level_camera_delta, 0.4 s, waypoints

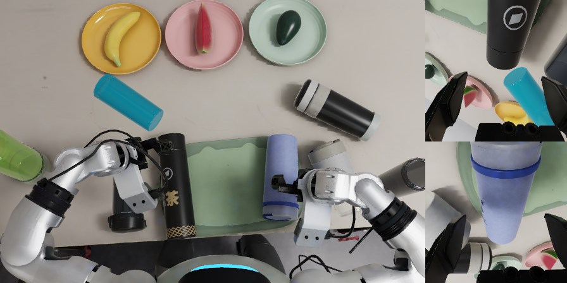R 165 826 139, -18 97 17, -98 -20 8, 82. L -122 817 207, 36 88 31, -90 42 -14, 80. Camera 939, 0 96 27, 100 0 0

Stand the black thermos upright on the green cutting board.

R500500500500500500501 L515529457462517510496
